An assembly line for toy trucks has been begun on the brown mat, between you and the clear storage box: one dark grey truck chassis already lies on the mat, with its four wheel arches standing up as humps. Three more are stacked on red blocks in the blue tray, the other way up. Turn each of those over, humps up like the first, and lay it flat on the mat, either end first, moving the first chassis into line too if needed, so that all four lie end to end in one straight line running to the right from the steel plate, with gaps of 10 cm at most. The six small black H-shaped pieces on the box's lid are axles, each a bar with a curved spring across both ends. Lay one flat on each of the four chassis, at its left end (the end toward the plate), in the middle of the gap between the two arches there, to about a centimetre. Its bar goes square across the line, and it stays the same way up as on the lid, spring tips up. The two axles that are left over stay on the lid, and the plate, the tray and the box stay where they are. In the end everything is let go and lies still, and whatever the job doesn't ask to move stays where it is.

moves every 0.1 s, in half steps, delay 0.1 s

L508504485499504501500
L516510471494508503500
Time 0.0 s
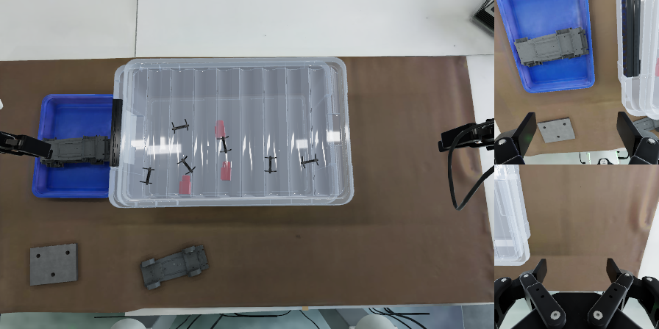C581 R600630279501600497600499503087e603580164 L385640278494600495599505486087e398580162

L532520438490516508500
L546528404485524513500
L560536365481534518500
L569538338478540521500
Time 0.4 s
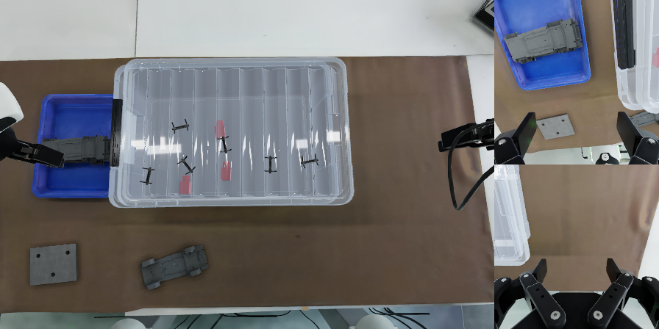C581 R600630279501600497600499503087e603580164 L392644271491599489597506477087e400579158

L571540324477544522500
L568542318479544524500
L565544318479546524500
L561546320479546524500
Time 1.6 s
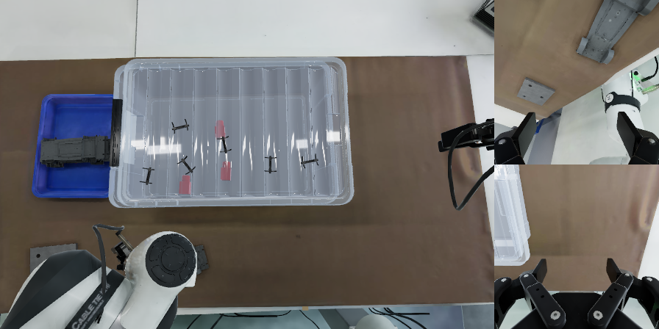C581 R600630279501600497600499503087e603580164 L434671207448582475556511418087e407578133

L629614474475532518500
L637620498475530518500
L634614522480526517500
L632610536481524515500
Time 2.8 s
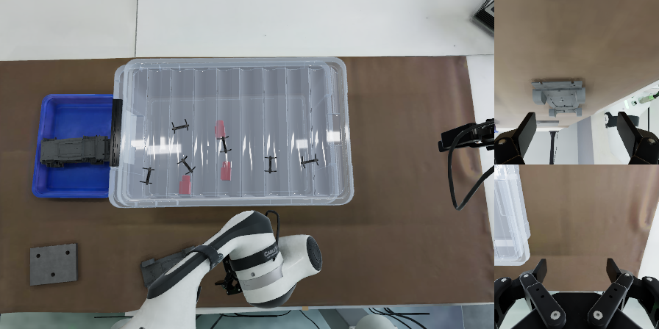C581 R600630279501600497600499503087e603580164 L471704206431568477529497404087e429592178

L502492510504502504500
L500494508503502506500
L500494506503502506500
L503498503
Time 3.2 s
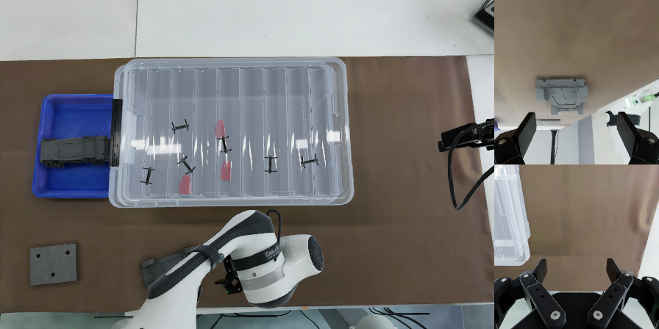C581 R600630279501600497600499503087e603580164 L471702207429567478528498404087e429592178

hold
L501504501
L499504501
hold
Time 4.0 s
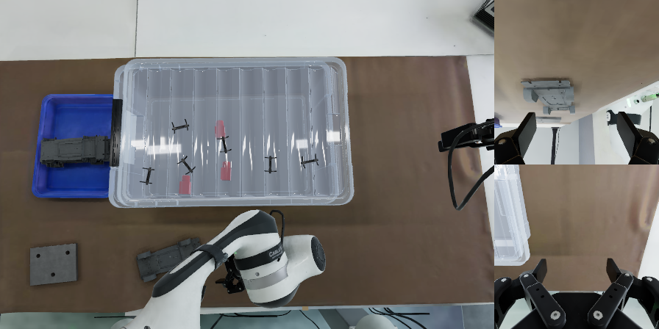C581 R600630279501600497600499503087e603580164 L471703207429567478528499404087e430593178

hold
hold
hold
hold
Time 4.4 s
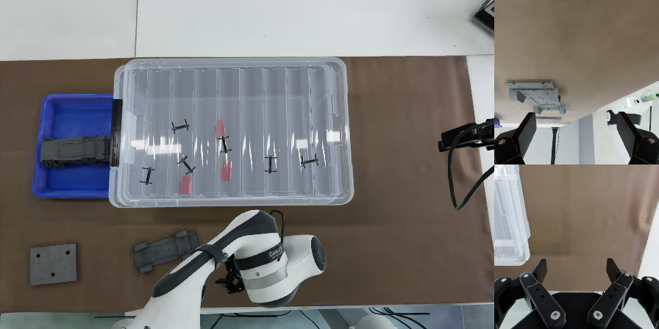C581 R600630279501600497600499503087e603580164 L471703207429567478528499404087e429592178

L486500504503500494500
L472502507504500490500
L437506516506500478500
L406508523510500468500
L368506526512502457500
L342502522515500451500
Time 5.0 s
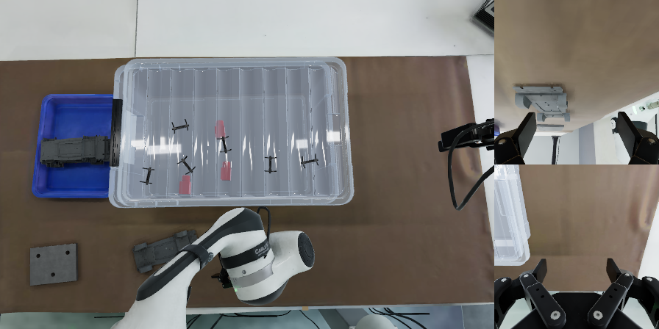C581 R600630279501600497600499503087e603580164 L465705212436574480528499404087e423588171

L338504515516500452500
L342508508518500454500
L371526496515500462500
L400544488513500471500
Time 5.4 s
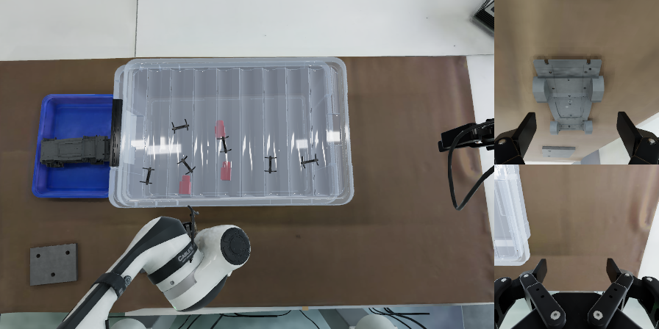C581 R600630279501600497600499503087e603580164 L443707218454587485529499404087e413579154

L434556483509500481500
L458560481504500487500
L475552483501500490500
L481540491501500493500
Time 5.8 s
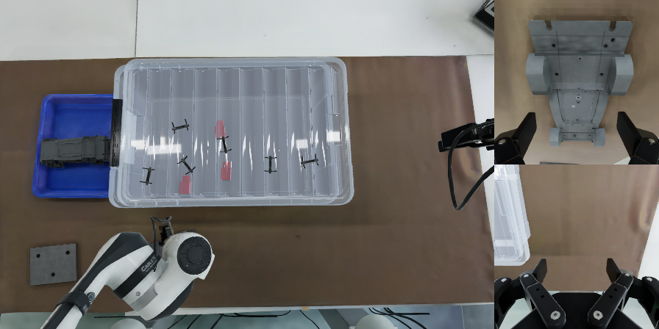C581 R600630279501600497600499503087e603580164 L436714216459590488529500404087e410578147

L487530496501500493500
L489526501
L490522502
L490522502
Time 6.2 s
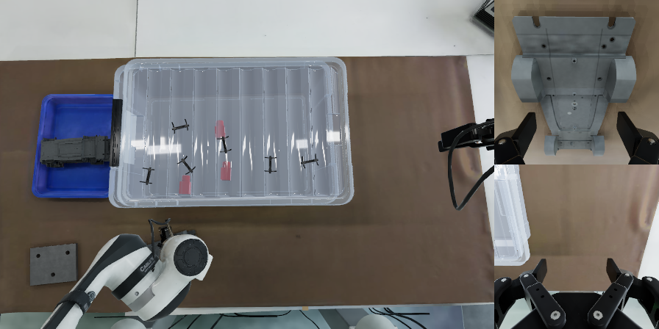C581 R600630279501600497600499503087e603580164 L435716215460591487529500404087e410578148

L490520502
L490520502
L487522502
L487522502
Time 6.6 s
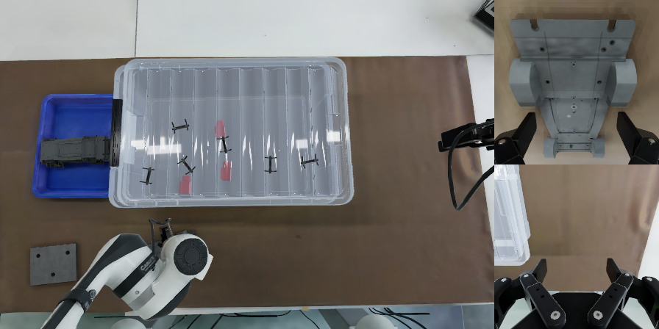C581 R600630279501600497600499503087e603580164 L435717215460591487529499404087e410578148

L487522502
L489522503
L489522503
L489522503
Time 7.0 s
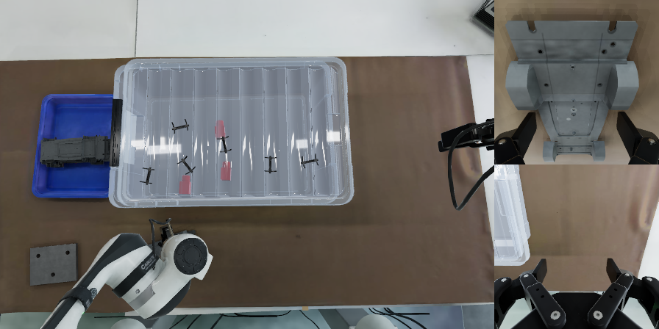C581 R600630279501600497600499503087e603580164 L435718215460591487528499404087e411578149

L489520503
L489518503
L489516503
L489516503
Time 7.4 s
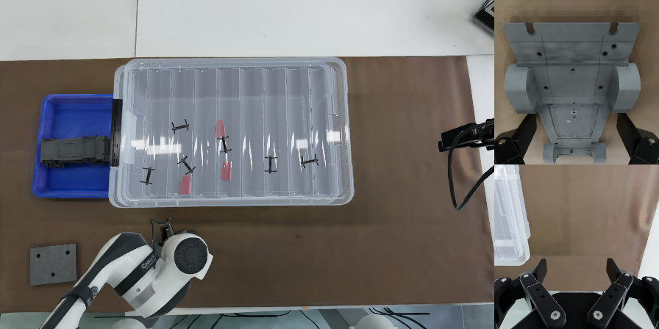C581 R600630279501600497600499503087e603580164 L435718215460591487528499404087e411578150

L489516501
L489516498
L490514496
L490514493
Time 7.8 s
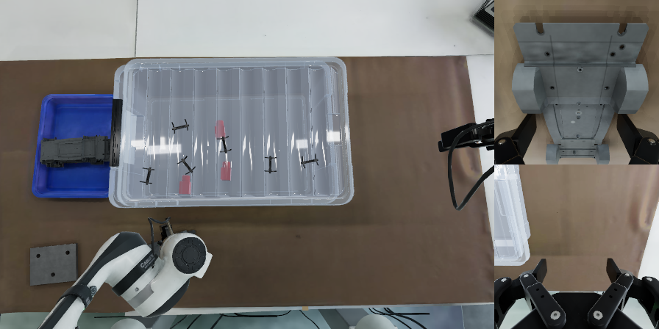C581 R600630279501600497600499503087e603580164 L435718216461591488529500404087e411578149

L491514492
L491514492
L491514492
L491514492
L491514492
L494500492
L498484493
L498484493
L498484493
L498484493
L498484493
L498484493
L498486493
L498486493
L497490494
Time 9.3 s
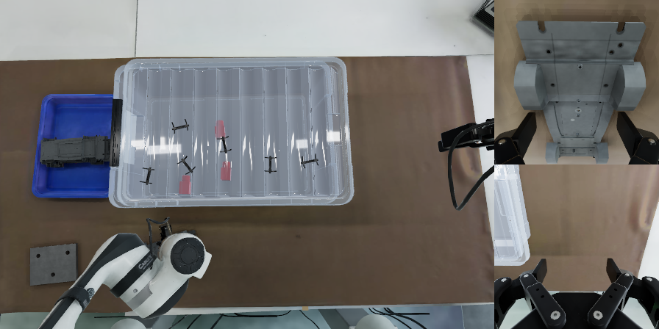C581 R600630279501600497600499503087e603580164 L435717216462592488529500404087e410578148

L498494496
hold
L503502497
L504504498
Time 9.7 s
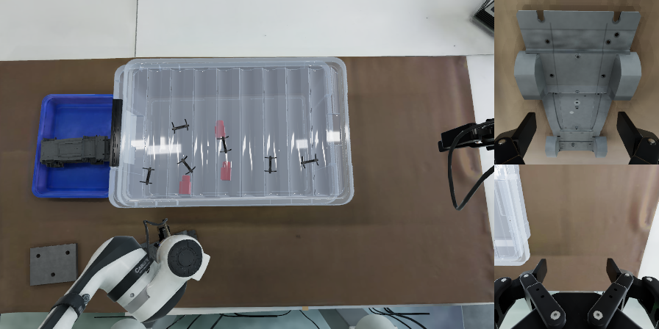C581 R600630279501600497600499503087e603580164 L434716215462592488529500404087e410578146

L504504498
L504504498
L504504498
L504504498
L506504500
L506504500
L503504500
L503504500
L501504501
hold
L501504501500500500460
L501502501500500500460
L501502501500500500460
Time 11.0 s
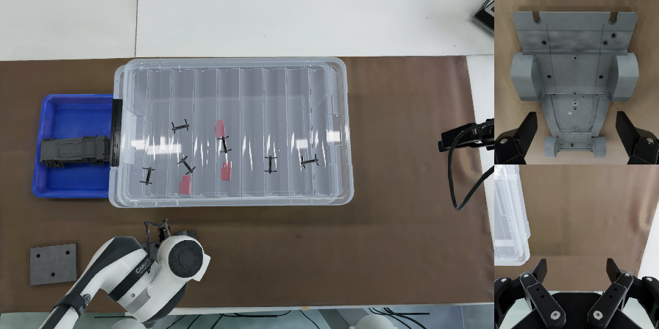C581 R600630279501600497600499503087e603580164 L435716215461591488528500404070e410578146

L503502503500500500460
L503502503500500500460
L503502503500500500460
L503502503500500500460
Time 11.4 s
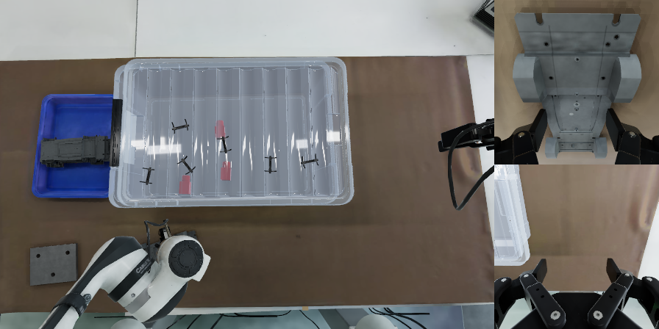C581 R600630279501600497600499503087e603580164 L435716215461591488528500404067e410578146

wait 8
L498486496
L494470489
L454458482500508500490
L411448476500514500490
L364446477503520500490
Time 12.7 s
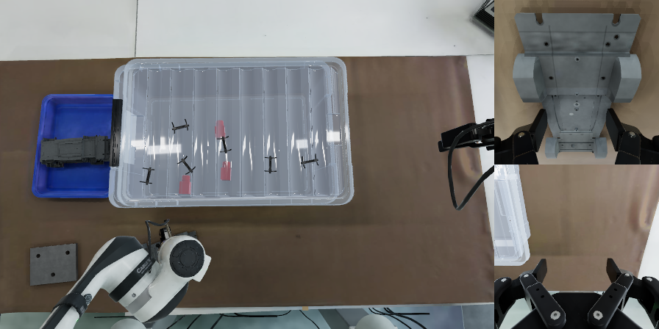C581 R600630279501600497600499503087e603580164 L433715215461591487526498403067e409578144

L334450474506524500490
L330460473507526501490
L337472477510526501490
L367494482510522501490
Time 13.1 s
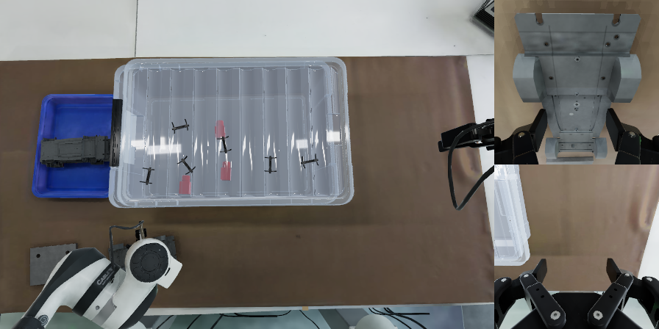C581 R600630279501600497600499503087e603580164 L413711213460591489516495401067e405577133

L393512484510518501490
L427522485509514502490
L450524487507510501490
L466514490507508501490
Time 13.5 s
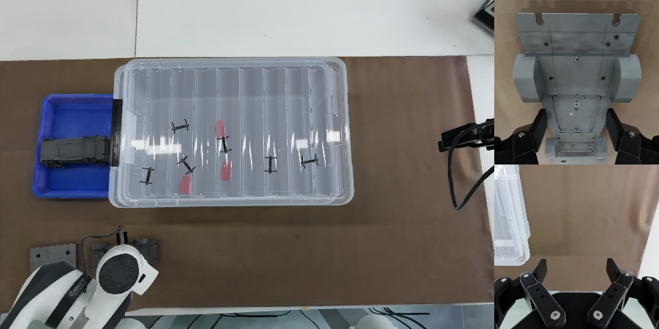C581 R600630279501600497600499503087e603580164 L402715212460592494510498401067e404578128

L473508494504506501490
L476502494504506501490
L477500495503504503490
L477500495503504503490
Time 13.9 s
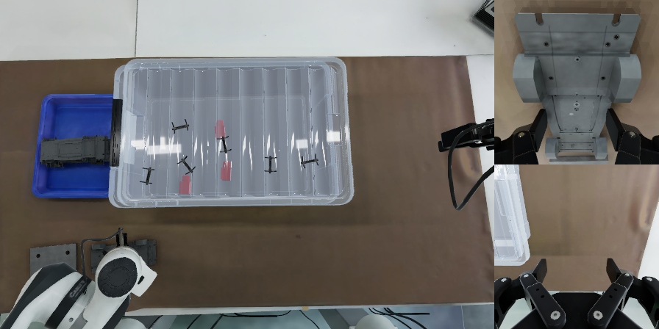C581 R600630279501600497600499503087e603580164 L402716212461592494510498400067e404578128

L477500495
L477500495
L477500495
L480498495
L486496495
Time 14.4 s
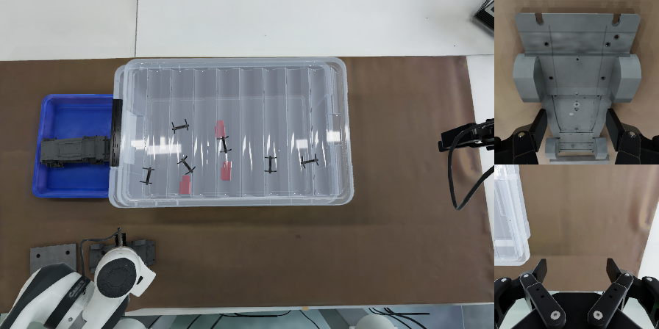C581 R600630279501600497600499503087e603580164 L401716212460591495509498400067e404578128

L486496495
L487496494
L487496494
L487496494
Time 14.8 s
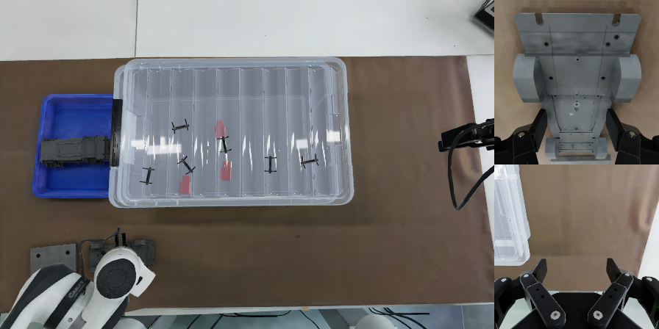C581 R600630279501600497600499503087e603580164 L400716212460592496508499400067e405578128

L490496493
L494496495
L498496496
L501496499
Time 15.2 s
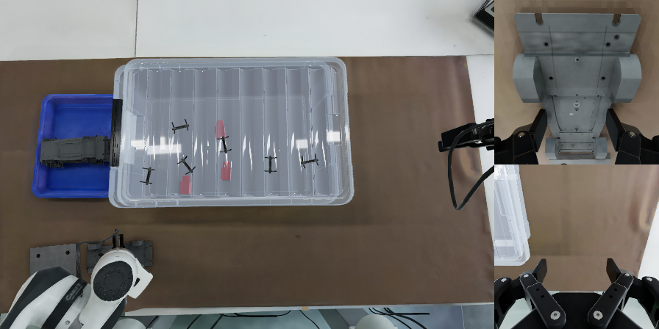C581 R600630279501600497600499503087e603580164 L398716211460591496508499400067e405578126

L504496501
L506496503
L504496504
L504496504
L504496504
L504496504
L504496504
L504496504
L506498503
L504498501
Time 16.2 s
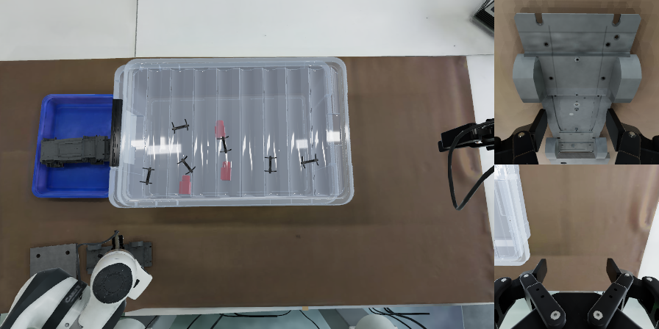C581 R600630279501600497600499503087e603580164 L398716211459591497508500400067e405578125

L504498501
hold
hold
hold
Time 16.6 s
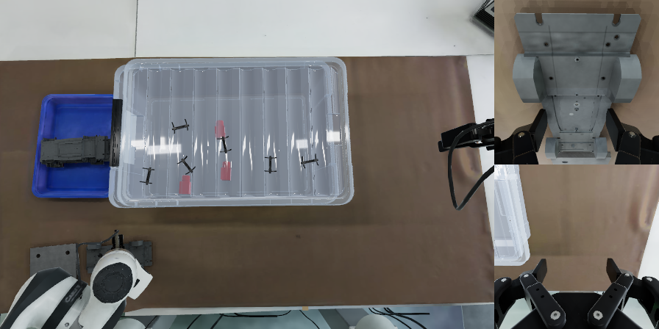C581 R600630279501600497600499503087e603580164 L399716212459591497508500400067e405578125

L503502497
L501502499
hold
hold
L501502499500500497520
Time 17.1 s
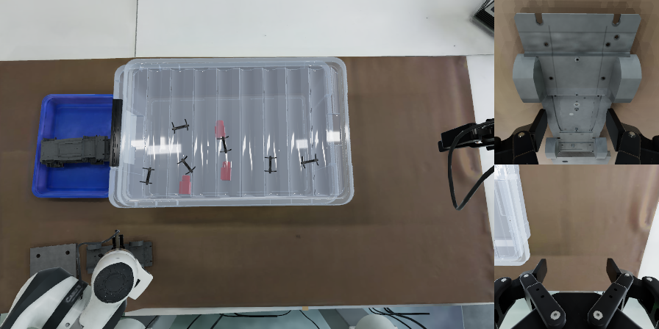C581 R600630279501600497600499503087e603580164 L399716212459591497507500400067e405578125

L501502499500500497520
L501502499500500497520
L501502499500500497514
hold
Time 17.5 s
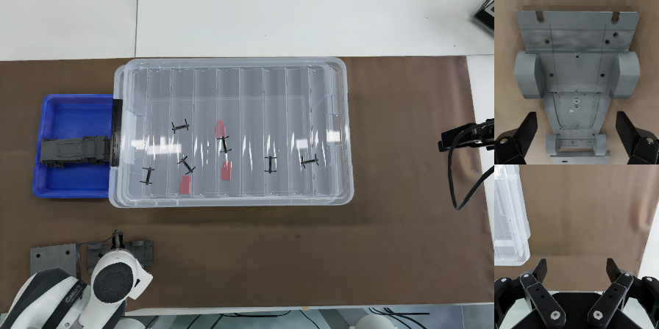C581 R600630279501600497600499503087e603580164 L399716212459591497508500400087e405578125

hold
hold
hold
hold
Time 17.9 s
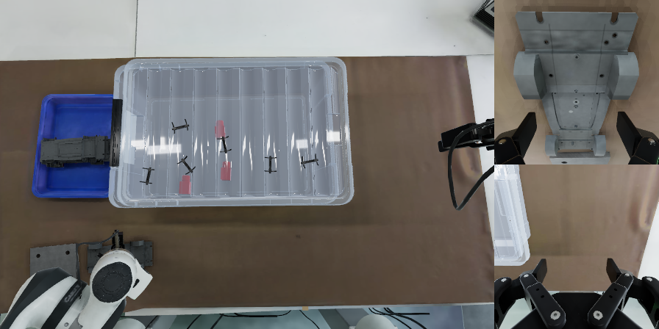C581 R600630279501600496600499503087e603580164 L399716211460591496508499400087e404578125

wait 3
L497486500
L496472499
L487434505
L478402507501500499500
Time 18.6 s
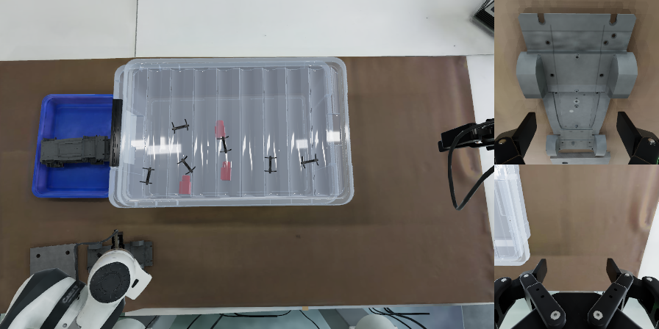C581 R600630279501600496600499503087e603580164 L399714212461592496507499400087e403579122

L465368527502500489500
L453350543505500480500
L440354570504500469500
L432368587504500463500
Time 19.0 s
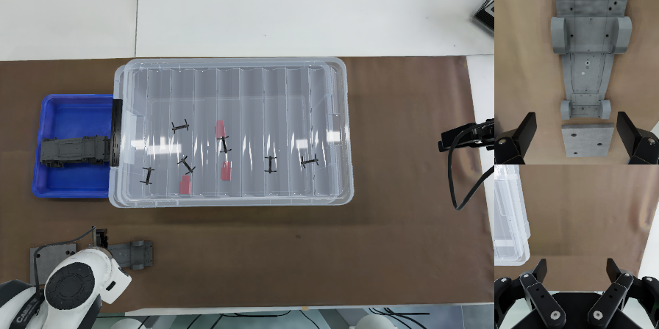C581 R600630279501600496600499503087e603580164 L394695218471596498506500400087e399581112

L428402613501498466500
L424434634497496470500
L427468652493496481500
L428496669488496486500
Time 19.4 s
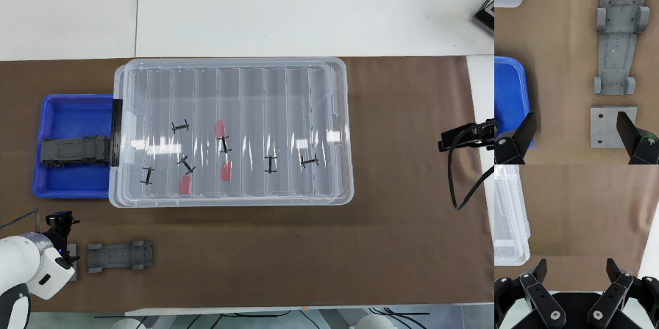C581 R600630279501600496600499503087e603580164 L385679233491599505505505400087e395581116

L431518683488496492500
L434530694488498495500
L436538696490498496500
L437540694491498498500
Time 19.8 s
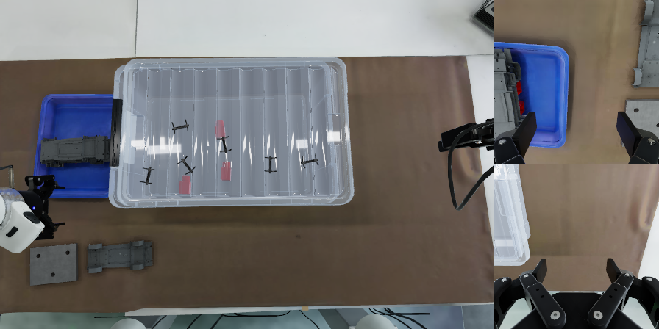C581 R600630279501600496600499503087e603580164 L377678257498600503505503400087e395578140

L441540684493498499500
L442538671492498500500
L450536644492498500500
L453534620492498500500
